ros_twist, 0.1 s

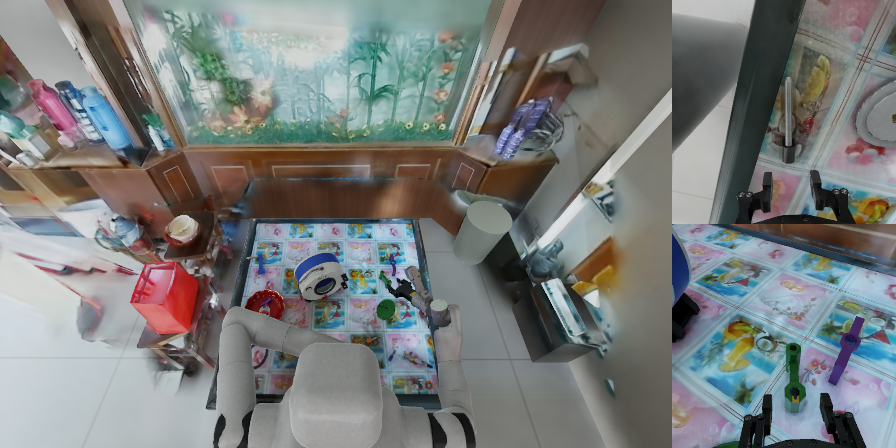R 561 -234 71, 72 48 -50, 56 -83 0, 46. L 191 -13 63, 0 -6 -100, 94 34 -2, 37. Camera -72 14 1237, 64 0 -77, 2 -100 1

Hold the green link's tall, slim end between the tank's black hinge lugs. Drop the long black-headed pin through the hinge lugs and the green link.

right_twist: {linear: {x: 0.000, y: 0.008, z: -0.010}, angular: {x: 0.02, y: 0.01, z: 0.01}}
right_gripper: {position: 0.045}
left_twist: {linear: {x: 0.008, y: 0.003, z: 0.003}, angular: {x: 0.04, y: -0.06, z: -0.03}}
left_gripper: {position: 0.036}
